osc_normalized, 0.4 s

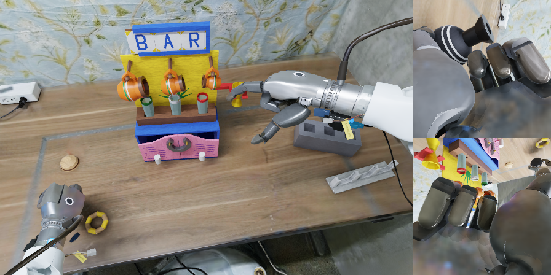R 442 -134 349, 8 53 -84, -94 -24 -24, 92, tips -68 -109 234, -70 -222 234, -22 -139 139, -2 -145 133, 13 -153 127. L 455 363 84, 39 63 -68, 92 -23 31, 60, tips -58 136 219, -62 213 220, -21 150 135, -3 156 125, 14 163 110. Camera 108 26 793, 57 -12 -82, -20 -98 0

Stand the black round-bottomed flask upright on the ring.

[-0.077, -0.099, 0.108, 0.335, 0.294, -0.027, -0.99, 0.000, 0.000, 0.000, 0.000, 0.000, 0.000, 0.000, 0.000, 0.000, 0.000, 0.000, 0.000, 0.000, 0.000, 0.000, -0.059, -0.098, 0.006, 0.221, 0.006, -0.041, 0.63, 0.000, 0.000, 0.000, 0.000, 0.000, 0.000, 0.000, 0.000, 0.000, 0.000, 0.000, 0.000, 0.000, 0.000, 0.000]
